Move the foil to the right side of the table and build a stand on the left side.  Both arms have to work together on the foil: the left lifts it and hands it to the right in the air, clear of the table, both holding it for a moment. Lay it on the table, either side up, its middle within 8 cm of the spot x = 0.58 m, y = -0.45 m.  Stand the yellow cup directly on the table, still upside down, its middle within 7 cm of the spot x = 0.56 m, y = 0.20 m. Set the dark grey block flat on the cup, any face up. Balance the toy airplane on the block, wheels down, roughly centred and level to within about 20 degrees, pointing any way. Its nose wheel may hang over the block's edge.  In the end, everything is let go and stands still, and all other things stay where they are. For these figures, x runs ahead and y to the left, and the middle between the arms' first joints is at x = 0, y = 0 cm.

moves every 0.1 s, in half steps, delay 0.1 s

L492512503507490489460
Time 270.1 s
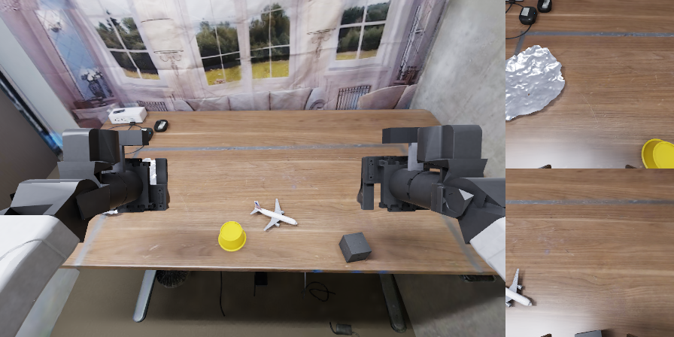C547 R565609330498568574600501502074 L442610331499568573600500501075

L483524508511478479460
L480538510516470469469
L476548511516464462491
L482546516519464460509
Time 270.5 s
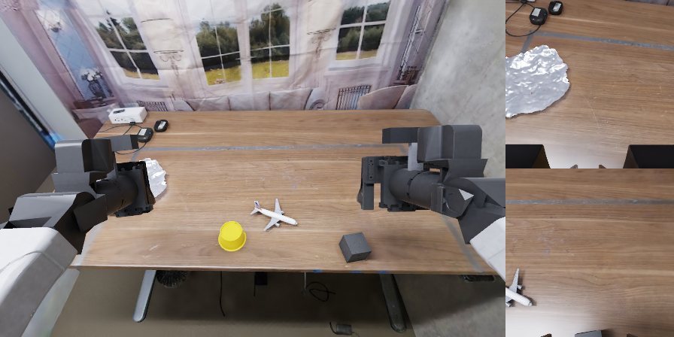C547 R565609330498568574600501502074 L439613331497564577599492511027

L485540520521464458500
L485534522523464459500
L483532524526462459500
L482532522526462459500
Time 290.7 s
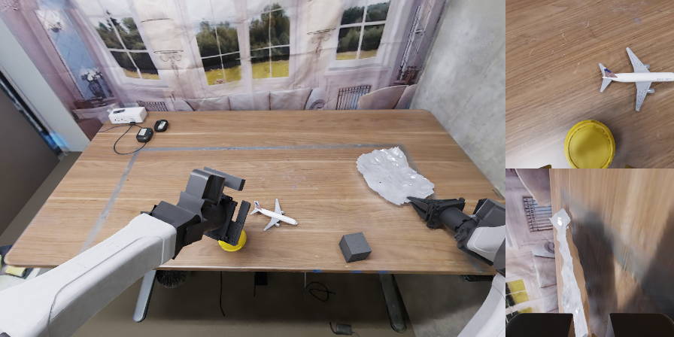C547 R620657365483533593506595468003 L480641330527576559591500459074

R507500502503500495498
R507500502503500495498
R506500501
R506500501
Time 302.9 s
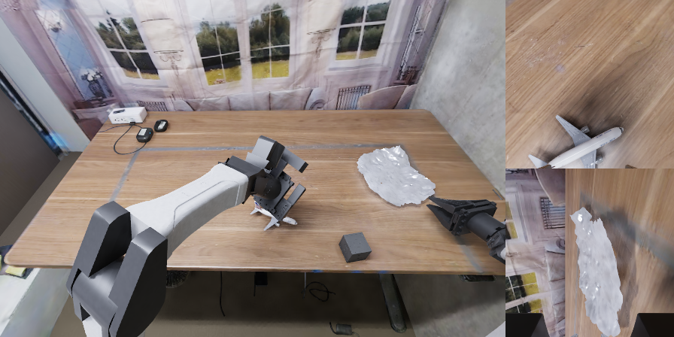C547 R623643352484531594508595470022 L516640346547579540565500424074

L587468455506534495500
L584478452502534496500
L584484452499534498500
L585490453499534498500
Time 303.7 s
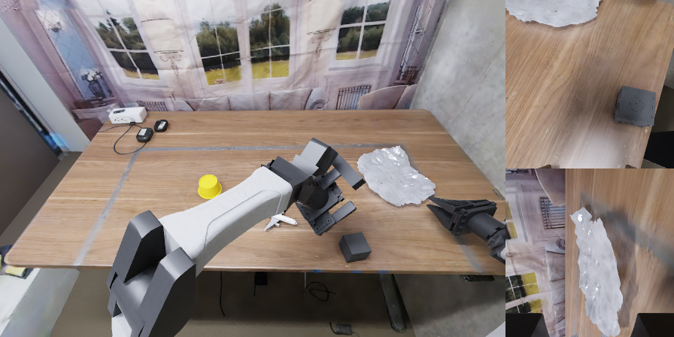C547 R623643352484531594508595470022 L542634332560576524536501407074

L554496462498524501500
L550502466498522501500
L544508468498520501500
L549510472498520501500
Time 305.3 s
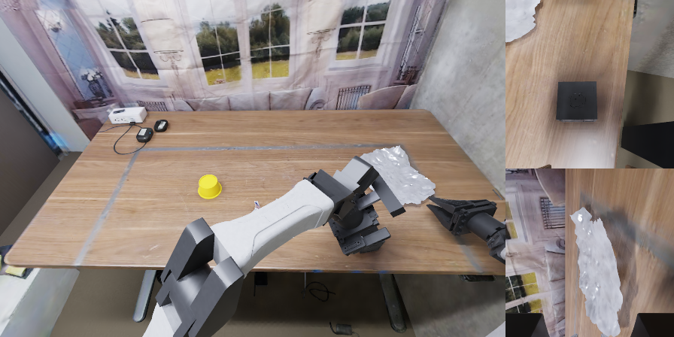C547 R623643352484531594508595470022 L558641322561579509516499401074

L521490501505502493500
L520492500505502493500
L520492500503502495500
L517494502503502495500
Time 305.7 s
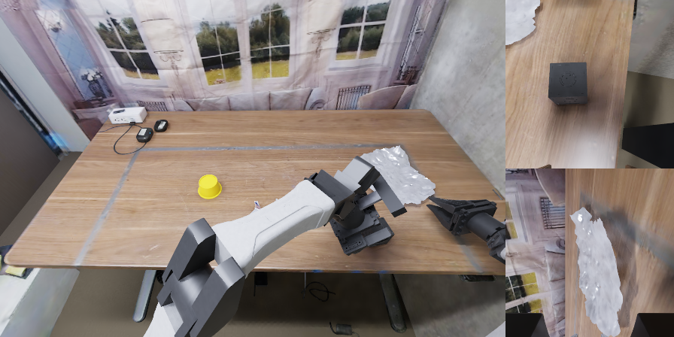C547 R623643352484531594508595470022 L559641322562578509515500401074

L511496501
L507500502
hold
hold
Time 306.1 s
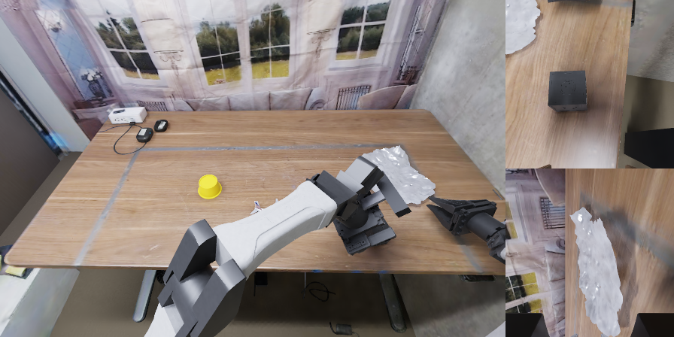C547 R623643352484531594508595470022 L561639322564576510515501401074

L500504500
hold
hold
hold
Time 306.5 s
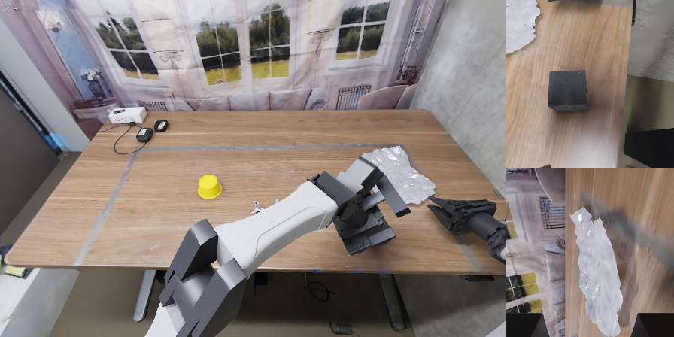C547 R623643352484531594508595470022 L561640323564577510515501401074

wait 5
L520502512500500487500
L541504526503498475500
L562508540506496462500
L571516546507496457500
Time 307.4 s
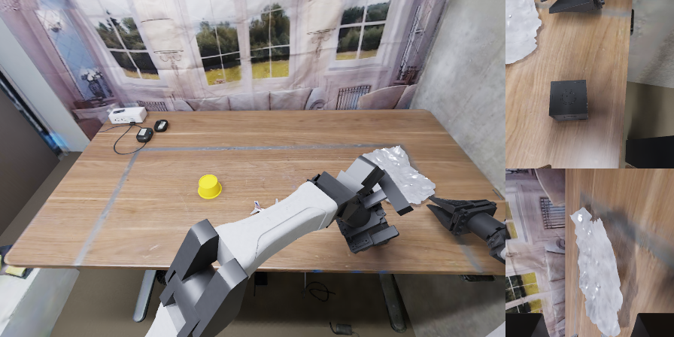C547 R623643352484531594508595470022 L566639324570570511514502401074

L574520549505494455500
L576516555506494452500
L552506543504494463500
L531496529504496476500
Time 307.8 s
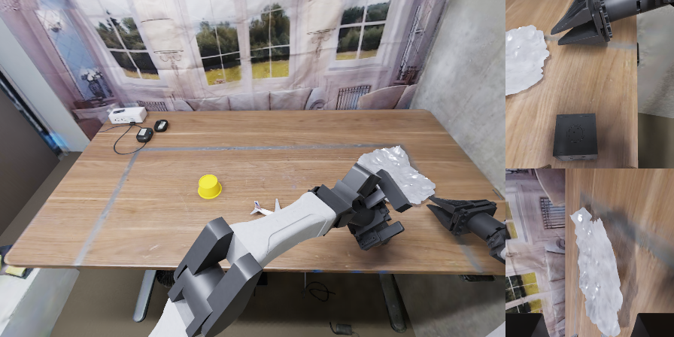C547 R623643352484531594508595470022 L576643329581557513516501401074

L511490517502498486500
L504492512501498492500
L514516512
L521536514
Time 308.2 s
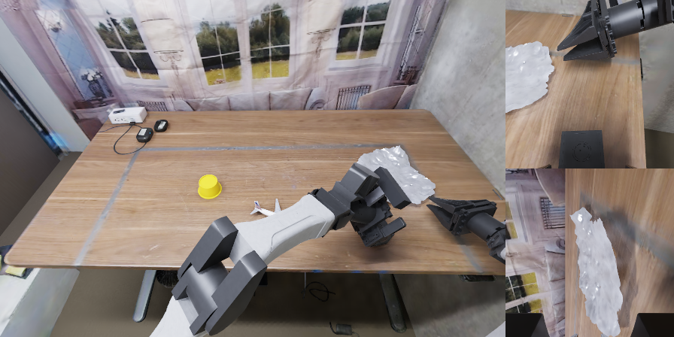C547 R623643352484531594508595470022 L579642331585551514516501401074

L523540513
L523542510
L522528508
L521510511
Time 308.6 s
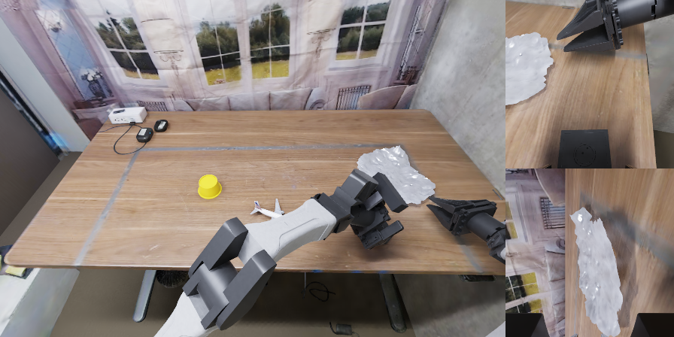C547 R623643352484531594508595470022 L581649333584552514517499401074

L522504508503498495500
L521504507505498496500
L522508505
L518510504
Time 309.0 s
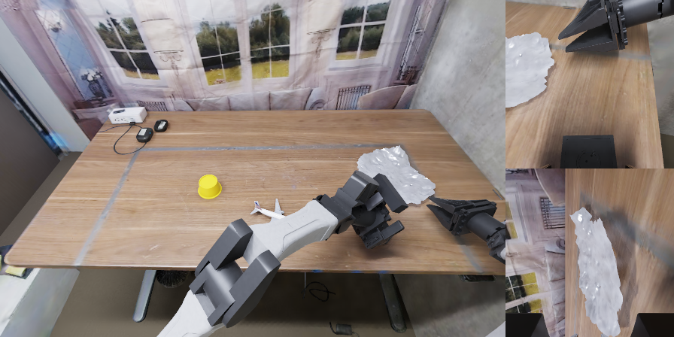C547 R623643352484531594508595470022 L584651334585550515517500401074

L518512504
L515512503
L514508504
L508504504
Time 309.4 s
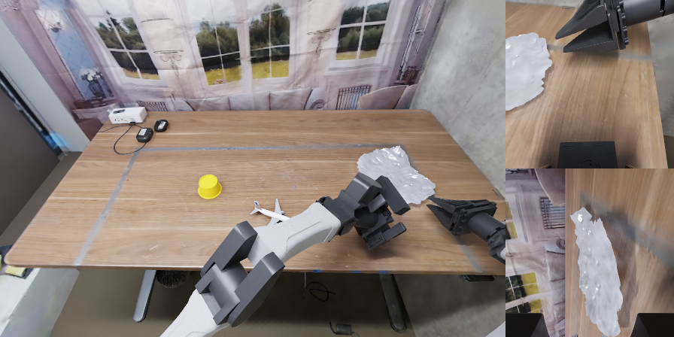C547 R623643352484531594508595470022 L586653334585550514517500401074

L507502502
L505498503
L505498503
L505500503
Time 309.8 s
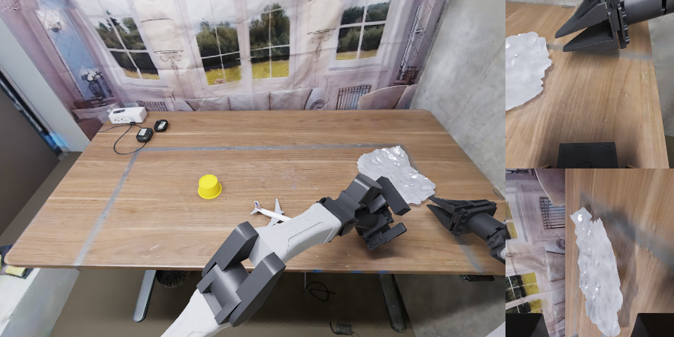C547 R623643352484531594508595470022 L586653334585550515517500401074

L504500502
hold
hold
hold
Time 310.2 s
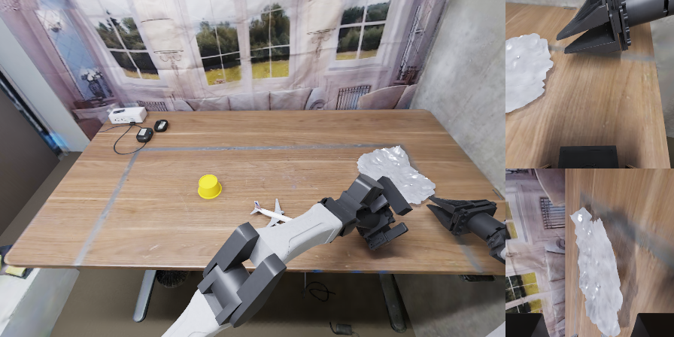C547 R623643352484531594508595470022 L587653334585550516518501402074

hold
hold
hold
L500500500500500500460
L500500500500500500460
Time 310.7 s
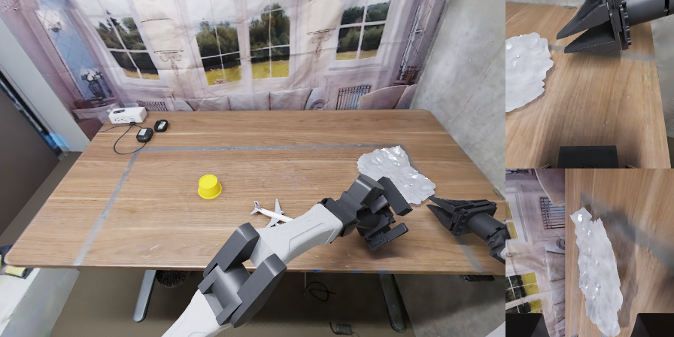C547 R623643352484531594508595470022 L587653334585550516518501402067

L500500500500500500460
L500500500499500498460
L500500500500500500460
L500500500500500500460
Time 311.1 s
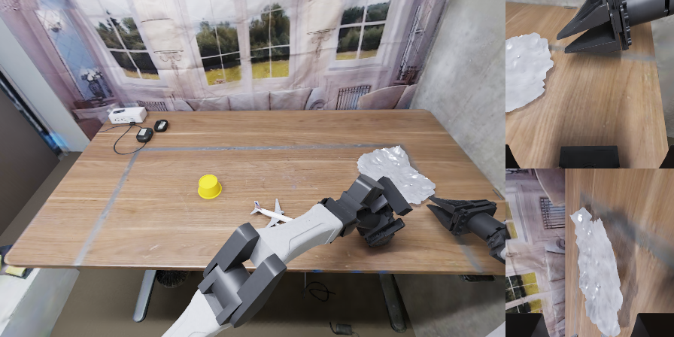C547 R623643352484531594508595470022 L587653335585550516518501402045

R476498499504490489500
R452496497510478480500
R430494492514466469500 L496472501
R411488491517458464500 L491444502
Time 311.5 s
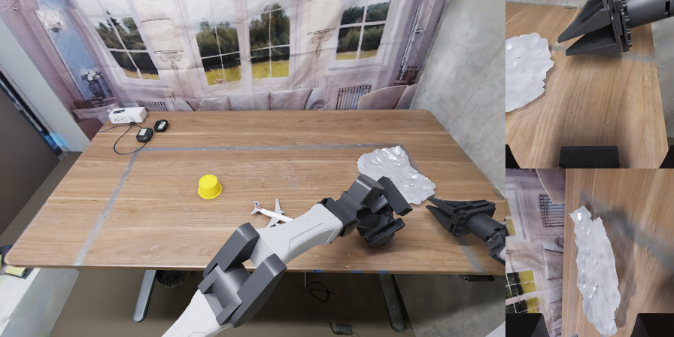C547 R621645351481532593515595471022 L587653335585550516518501402045

R403478493522452460500 L472430509500494500490
R404470491523452459500 L452420517500488500490
R406470487523452459520 L426428523498478501490
R406476485522452460520 L408428532499472498490
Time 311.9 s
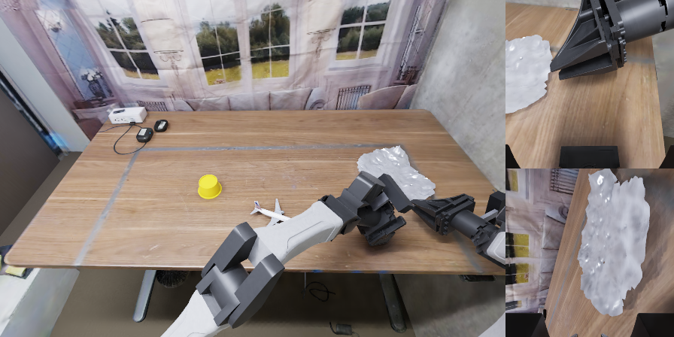C547 R610645352469529591535592482028 L585651334584551517520500402045

R405480483520452461510 L401430542502468496490
R404482481519452462500 L406432551507466492490
R403484480518452465500 L411434552508466491490
R403484477518454465500 L415436547508466491490
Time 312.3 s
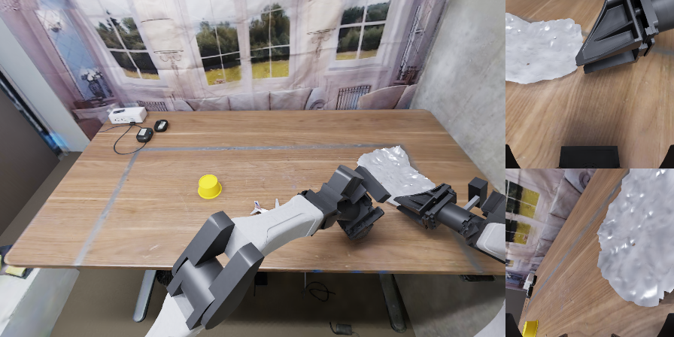C547 R598643351456529585554584500043 L570648339579555527534498406045

R405486476518454465500 L415436544510466490490
R407486476520454464500 L414434542510466490490
R407486476519454462500 L412434544510466490490
R410486477519454462500 L411434545511466491490
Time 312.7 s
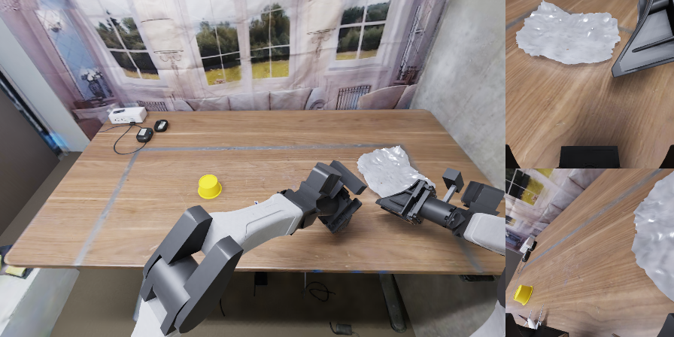C547 R585642349444532576566573519043 L557647344574555540549499413045

R411484478520454464500 L408438545509466493490
R418482483522456463500 L407440543509468493490
R420480486520458461500 L407444540508468494490
R425478488522458460500 L406446539508468494490
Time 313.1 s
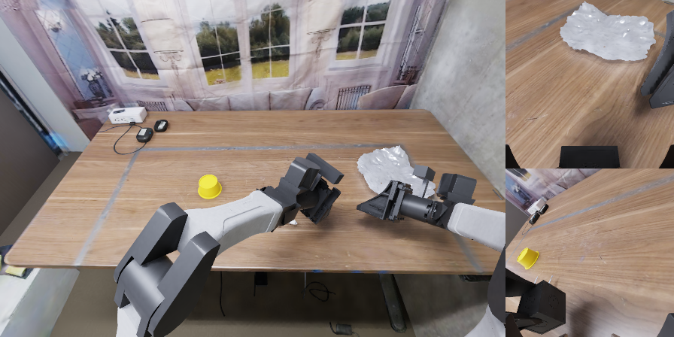C547 R571643347433537564570559540043 L544644350567554552561499421045

R425478488522458460500 L406448536508466494490
R429480487522460460500 L405448534508468494490
R428482486522460460500 L405450534506468495490
R428482486522460460500 L405450534506468495490
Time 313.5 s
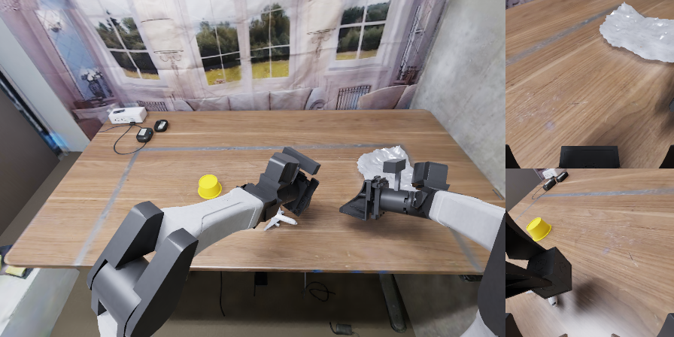C547 R559642346427544553569542559043 L530642356558553562573500432045

R429480487522460460500 L404452533506466495490
R430478486522460460500 L401454530508466497490
R432478488522462460500 L403456528508468497490
R433480486522462460500 L403454528508468497490
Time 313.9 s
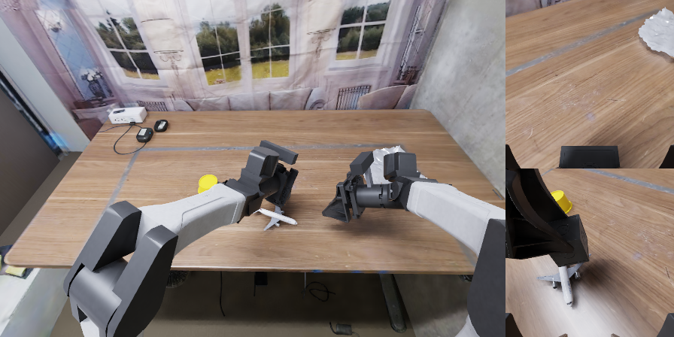C547 R546642344426554541560525576043 L516640362547553570583500445045

R432484488523462461500 L401454530508468497490
R431490490523462461500 L401454530508468497490
R439510500519472470500 L401456527506468498490
R445530508514480479500 L402460524506468498490
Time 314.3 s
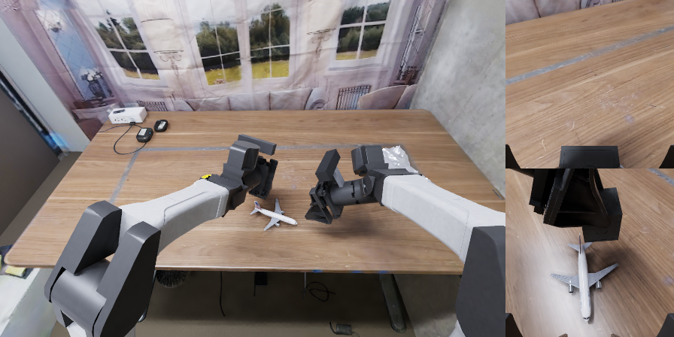C547 R534642342429563531545508589043 L503638368535552578591500458045

R470530511507492487500 L402462521503468498490
R489522511507496492500 L401464520503468498490
R497506510506500495500 L400466518503470498490
R498496507506498498500 L400468518503472500490
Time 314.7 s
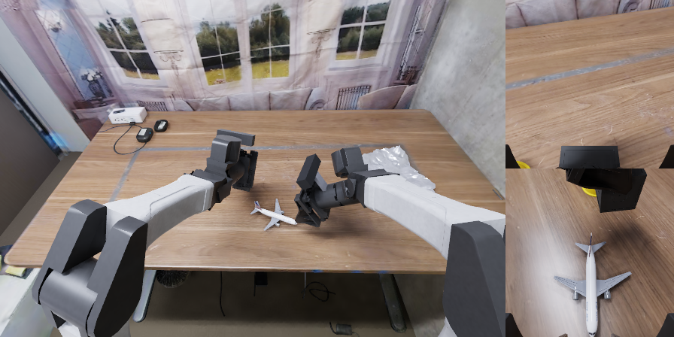C547 R529646343432567528541503591043 L489636374523551583596500473045

R495498504 L401472517503478500490
R494498502 L410476515503486500490
R496498501 L433476509503492500490
R496498501 L448480508
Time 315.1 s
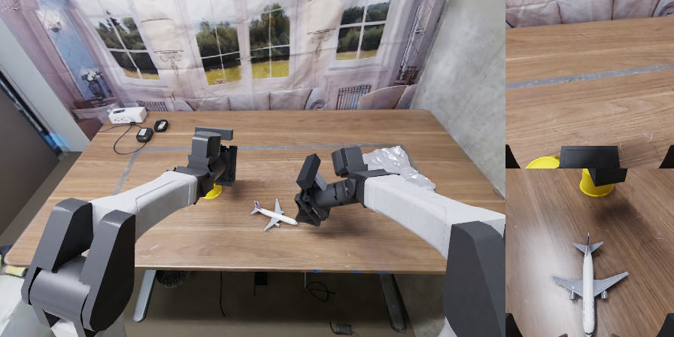C547 R529646343432567529541501591043 L474637378512551585599500485045

R496498501 L461484505
L467486506
L472488507503506500490
L472490507
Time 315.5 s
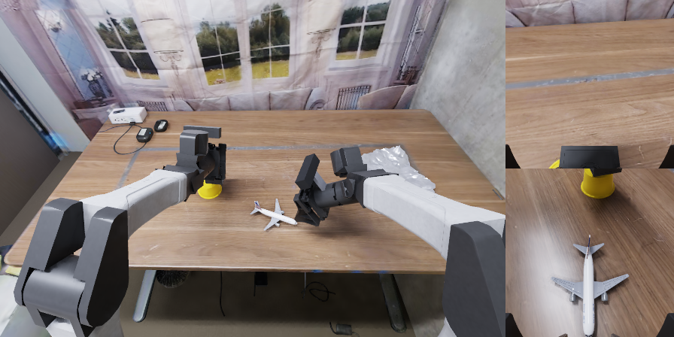C547 R529646344432567529540500592043 L468637380511552585599500487045

L479490506
L485492504
L489494506504504502490
L485498507
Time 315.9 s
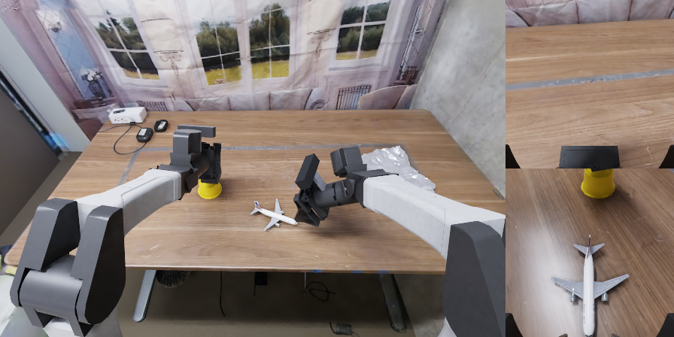C547 R529646344432567529540500592043 L465637381511551585599500487045

L481500508
L479502506
L484500505
L491496502
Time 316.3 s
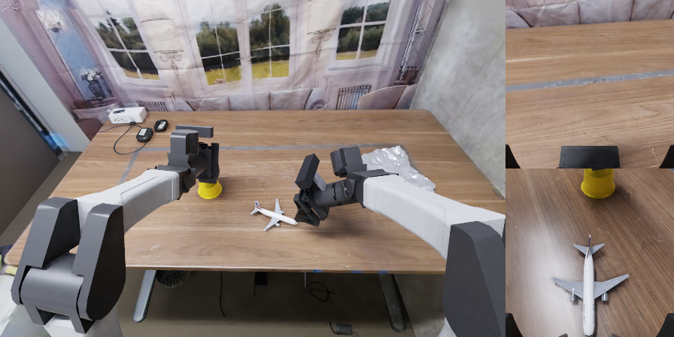C547 R529646344432567529540500592043 L463637382511551585599500487045

L496496501
L496494501
L494494499
L494494499
L494494499
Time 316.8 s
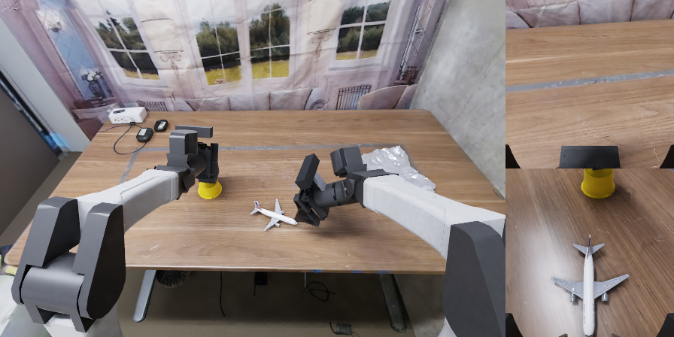C547 R529646344432567529540500592043 L462637382512551585599500486045

L496496498
L498496497
hold
hold
